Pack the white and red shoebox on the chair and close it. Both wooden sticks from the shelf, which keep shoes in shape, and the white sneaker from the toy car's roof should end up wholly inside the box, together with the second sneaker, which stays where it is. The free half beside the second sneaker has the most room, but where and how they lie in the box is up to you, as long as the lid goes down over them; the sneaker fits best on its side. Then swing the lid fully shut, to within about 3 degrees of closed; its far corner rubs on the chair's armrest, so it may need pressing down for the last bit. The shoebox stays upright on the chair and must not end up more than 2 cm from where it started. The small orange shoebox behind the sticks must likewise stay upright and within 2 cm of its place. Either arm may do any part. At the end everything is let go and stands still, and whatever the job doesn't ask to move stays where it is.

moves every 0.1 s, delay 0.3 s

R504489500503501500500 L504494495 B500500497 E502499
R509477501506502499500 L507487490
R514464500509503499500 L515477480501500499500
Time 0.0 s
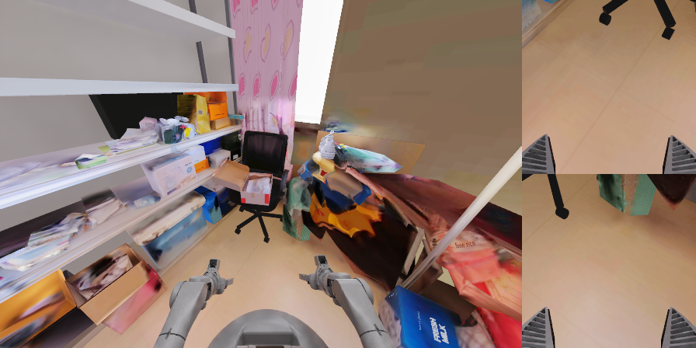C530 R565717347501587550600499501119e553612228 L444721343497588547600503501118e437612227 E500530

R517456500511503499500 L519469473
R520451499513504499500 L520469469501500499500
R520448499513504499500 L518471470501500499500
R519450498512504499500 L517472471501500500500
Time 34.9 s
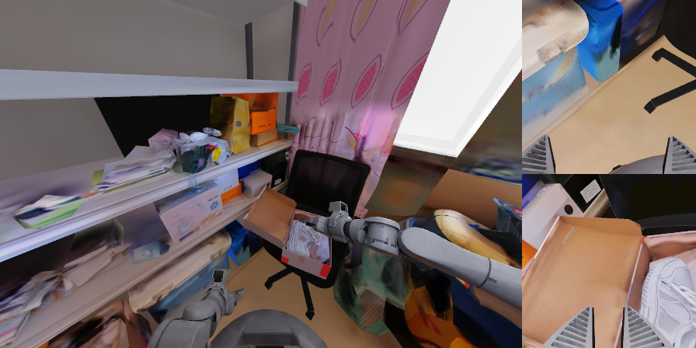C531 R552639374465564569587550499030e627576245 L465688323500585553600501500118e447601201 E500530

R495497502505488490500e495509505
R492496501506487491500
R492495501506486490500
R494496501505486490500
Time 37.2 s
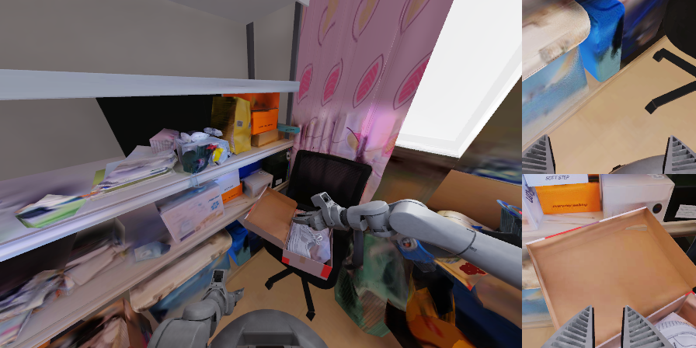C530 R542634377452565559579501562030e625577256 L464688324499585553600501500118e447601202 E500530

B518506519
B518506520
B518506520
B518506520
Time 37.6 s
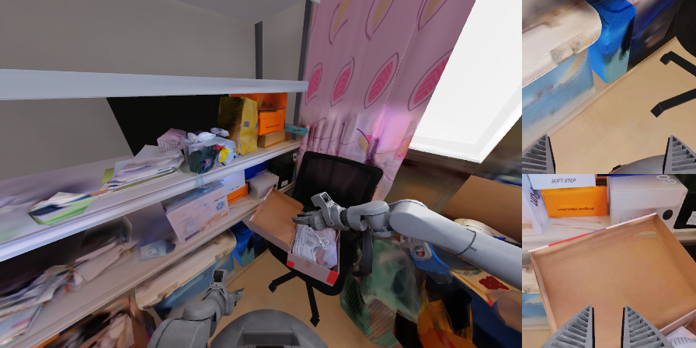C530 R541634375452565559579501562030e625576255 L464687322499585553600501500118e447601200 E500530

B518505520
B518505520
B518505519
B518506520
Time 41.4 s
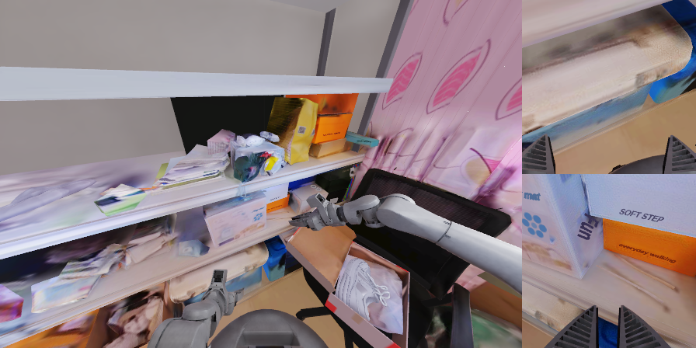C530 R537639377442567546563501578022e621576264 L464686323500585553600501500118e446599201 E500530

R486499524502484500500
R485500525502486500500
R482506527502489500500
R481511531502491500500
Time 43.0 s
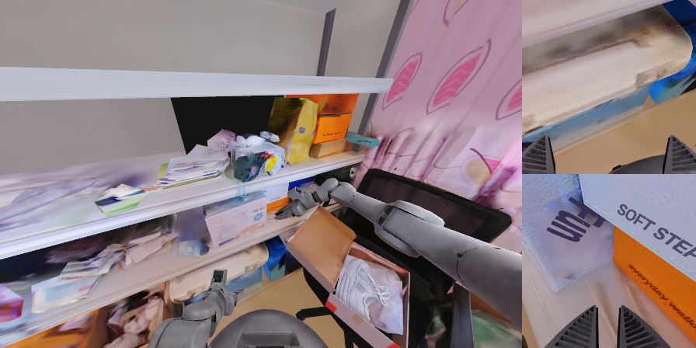C530 R521656400428568515521500598022e579576305 L464686323500585553600501500118e446599201 E500530

R501499502
R501498502
R501498501
R501498501
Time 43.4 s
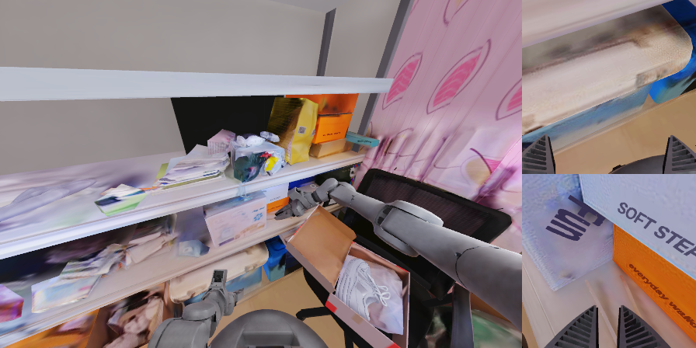C530 R521656400429568515521500598022e578576305 L464686323500585553600501500118e446599201 E500530

R502499502e499496503
R502500502e498496503
R502498502
R501497502
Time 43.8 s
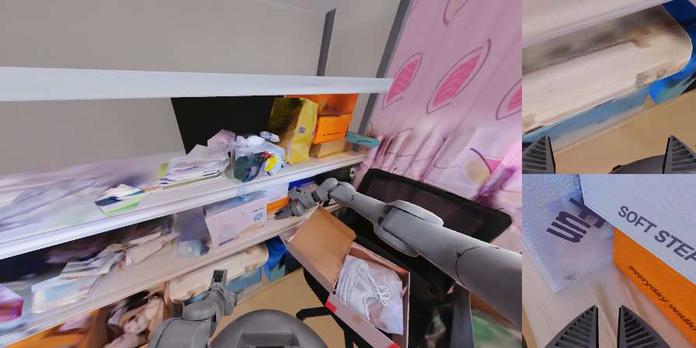C530 R521656400428568515520500598022e578576305 L464686323500585553600501500118e446599201 E500530

R501498502
R501498502
R500498502
R499499502e500500500
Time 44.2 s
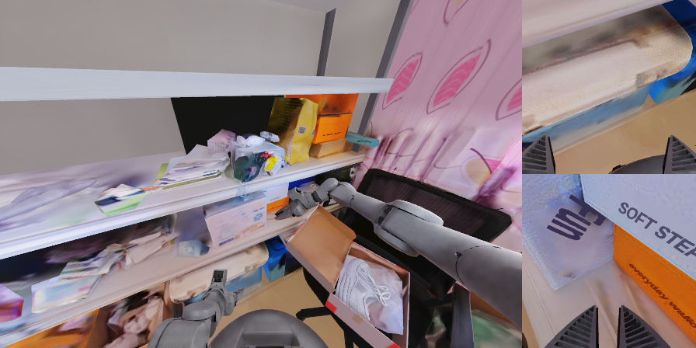C530 R521656400429569515520500598022e578576305 L464686323500585553600501500118e446599201 E500530

R498500502e502501499
R498502501500502500500
R499501503
R499504499
R498504499500502501500
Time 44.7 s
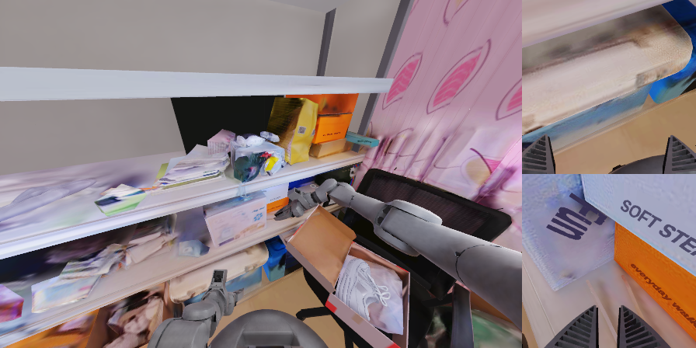C530 R520656400429569515521500598022e579576305 L464686323500585553600501500118e446599201 E500530

R498503499
R500503498
R500503500
R500504500
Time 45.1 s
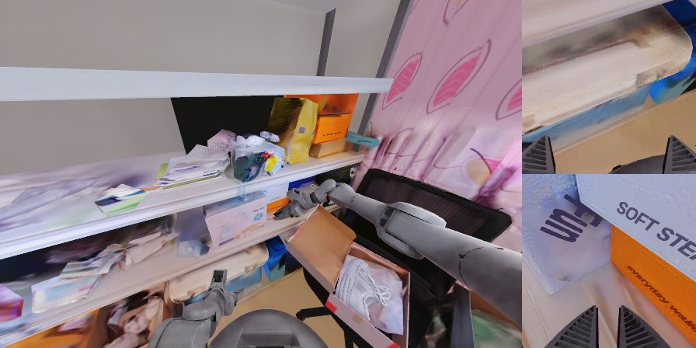C530 R519657400429569517523499597022e580577304 L464686323500585553600501500118e446599201 E500530

R499504500e499502499
R500503500
R501502500
R500502500
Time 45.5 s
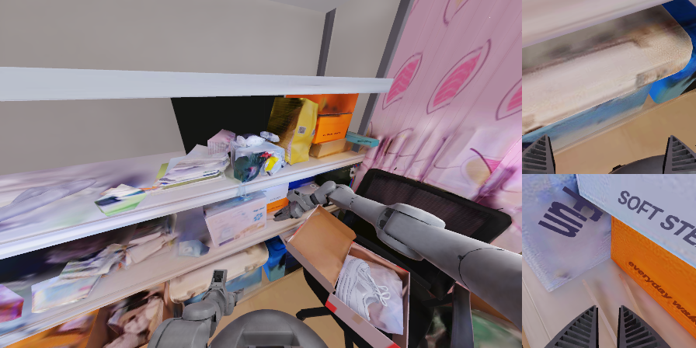C530 R519659400429568517523500597022e580578303 L464686323500585553600501500118e446599201 E500530

R500502500
R501502499
R501502499
R501502499
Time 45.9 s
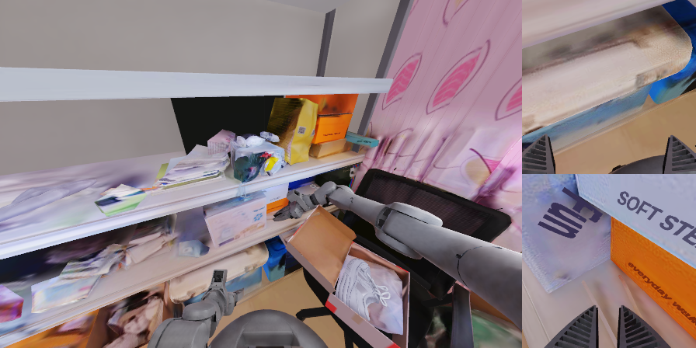C530 R519659401429568517523500597022e579577304 L464686323500585553600501500118e446599201 E500530

R501503499
R501503499
R501503499500501500495
R501503499500501500495
R502503499499500500495
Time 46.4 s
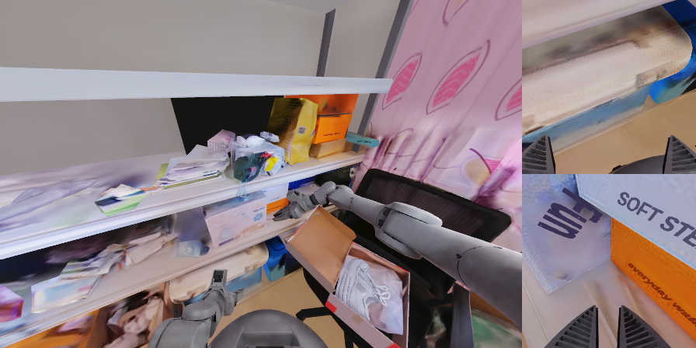C530 R519659401429568518523499597022e579577304 L464686323500585553600501500118e446599201 E500530

R502502497499500500495
R502502498500500499495e502502498
R503502498500500499495
R501503497499500500495
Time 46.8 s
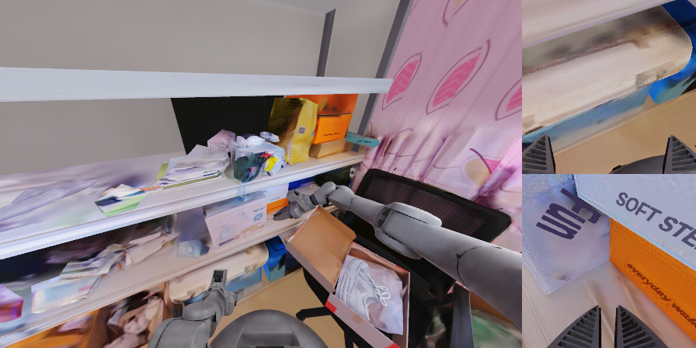C530 R519659401428568518524499597014e579577304 L464686323500585553600501500118e446599201 E500530

R502503498499500500495
R502502499
R502501499
R502501499
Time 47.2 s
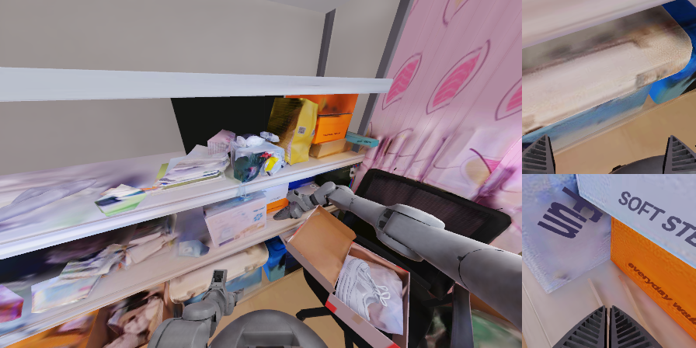C530 R519659401429568518524499597003e580578303 L464686323500585553600501500118e446599201 E500530

R502502499500500500508
R502503499
R501504499
R501504499
R500500500
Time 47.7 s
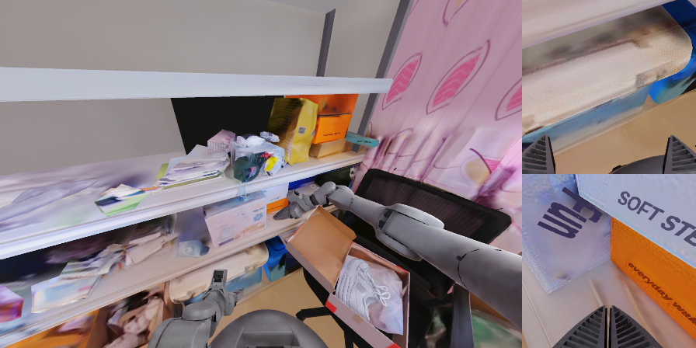C530 R519659401429568518524499597003e579578303 L464686323500585553600501500118e446599201 E500530

hold
hold
R502501500
R502501500
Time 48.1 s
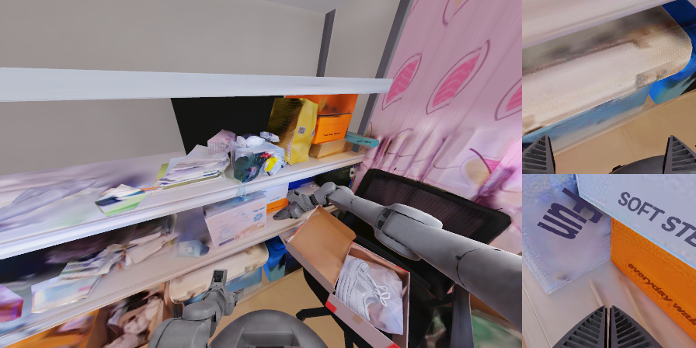C530 R518659401428568518524499597003e579578303 L464686323500585553600501500118e446600201 E500530

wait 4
R501496499
R501491499
R504483497500501500500
R506476495500502501500
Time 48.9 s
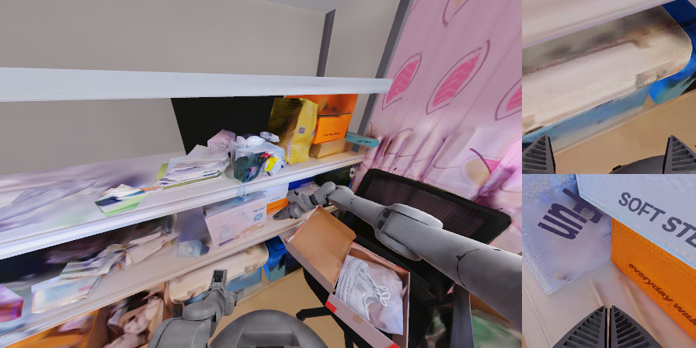C530 R519659401429568518523499597002e580578303 L464686323500585553600501500118e446599201 E500530

R515473489499508500500
R522472484499512498500
R522481481498510498500
R518488484498508498500
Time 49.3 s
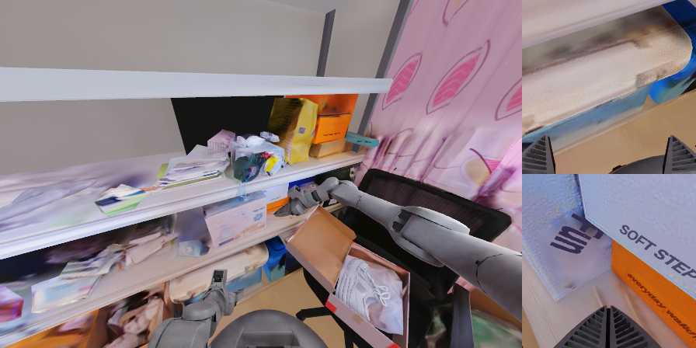C530 R520650400429568520526499596000e590577299 L464686323500585553600501500118e446599201 E500530

R511491489498506499500
R508492490499505500500
R506494493499504500500
R504496493
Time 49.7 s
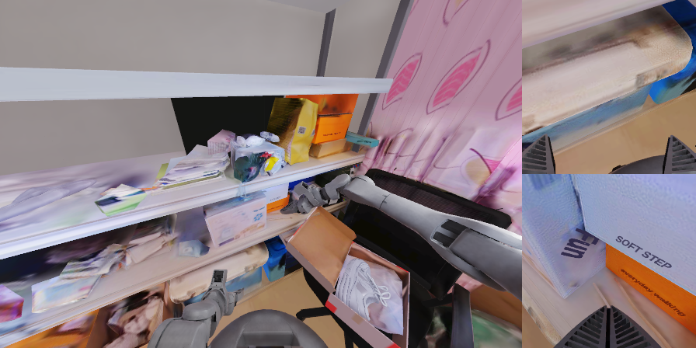C530 R528642395435570529539499592000e605576289 L464686323500585553600501500118e446599201 E500530

R501497497
hold
R498500499
R498499499
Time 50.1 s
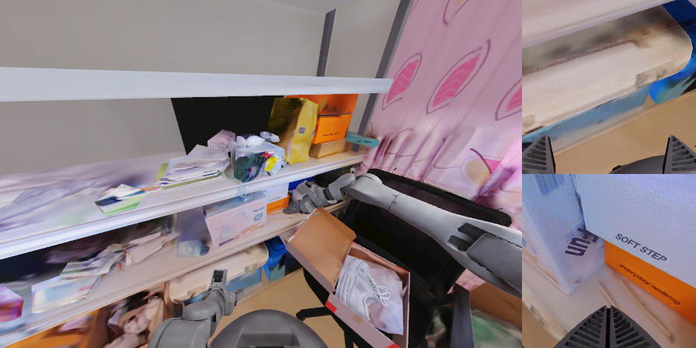C530 R531639393437571531543499590000e609576287 L464686323500585553600501500118e446599201 E500530

R498499499
hold
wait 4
R497507503500499500527
R494513507500498501527
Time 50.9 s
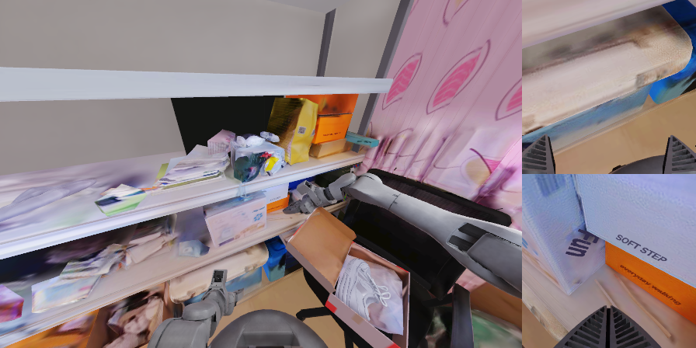C530 R530639393436571531543499590000e609575286 L464686323500585553600501500118e446599201 E500530

R489520512501496502515
R487523516502495502500
R488521515502495502500
R489517514501495501500
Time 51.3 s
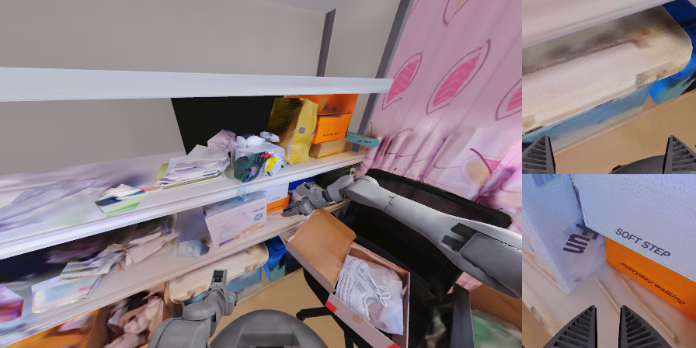C530 R529643394435570529542501591025e606577288 L464686323500585553600501500118e446599201 E500530

R492513511501497500500
R493508510
R496507506501498500500
R497505504
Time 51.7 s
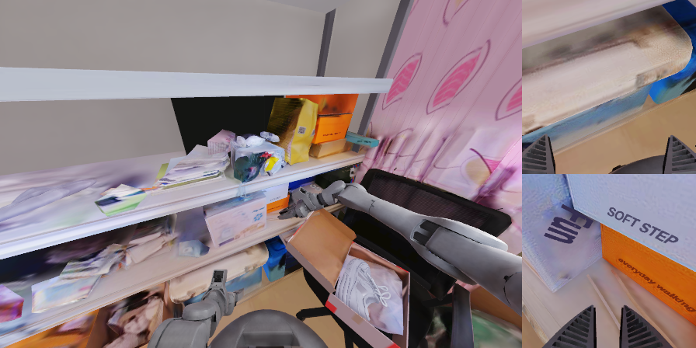C530 R525652399432568526537501593027e597580294 L464686323500585553600501500118e446599201 E500530

R498502504
R499502503
hold
hold
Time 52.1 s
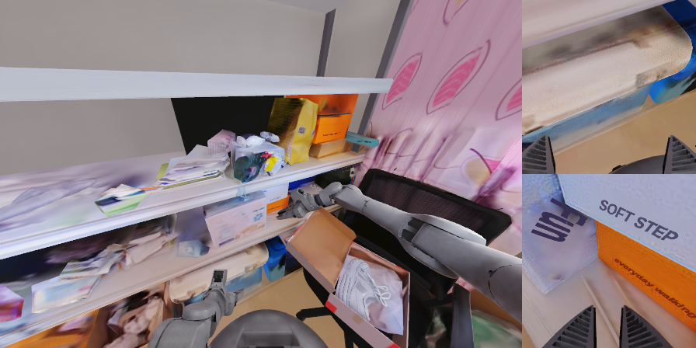C530 R524655401431568526535501593027e592580296 L464686323500585553600501500118e446599201 E500530

hold
hold
hold
hold
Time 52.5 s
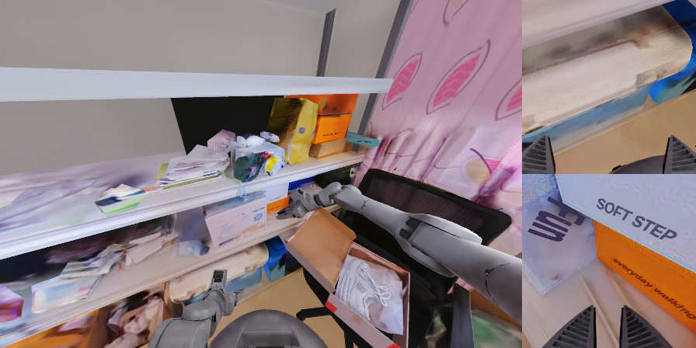C530 R524656402431568526535501594027e591580297 L464686323500585553600501500118e446599201 E500530

hold
R501502499
R502505498500499499500
R502509498
R501508500
R500506500
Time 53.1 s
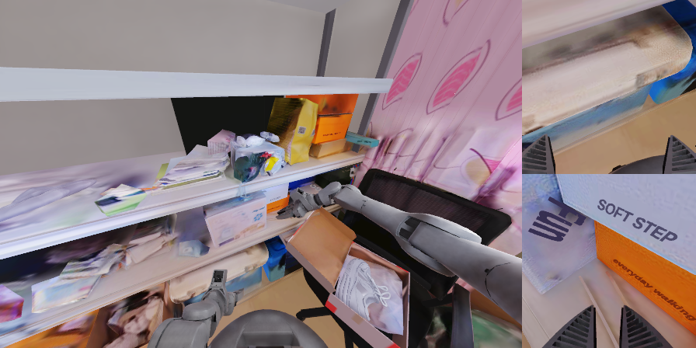C530 R524655402431568526535500594027e591580297 L464686323500585553600501500118e446599201 E500530

R499504500
R499504500
R500504500
R500504499
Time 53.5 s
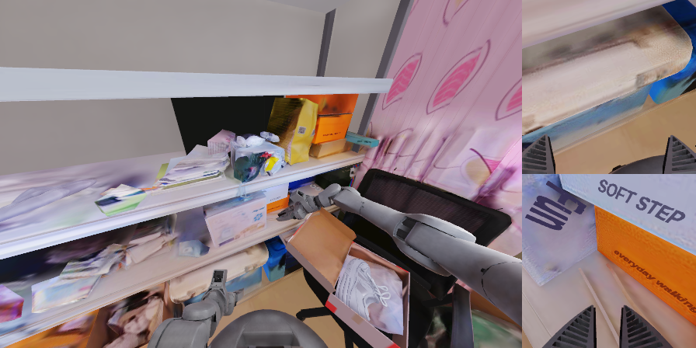C530 R525659401432568525534500594027e589580297 L464686323500585553600501500118e446599201 E500530

R501504498
R501503499
R501504499
R501504499
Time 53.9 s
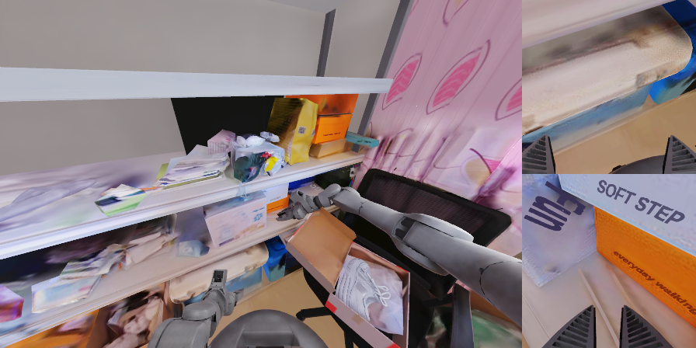C530 R524659402431568525534499594027e589580298 L464686323500585553600501500118e446599201 E500530

R500504496500498499495
R499504495500496499495
R500504494499496499500
R500504495499496499500
R500504494499496500500
R500504494500497500500
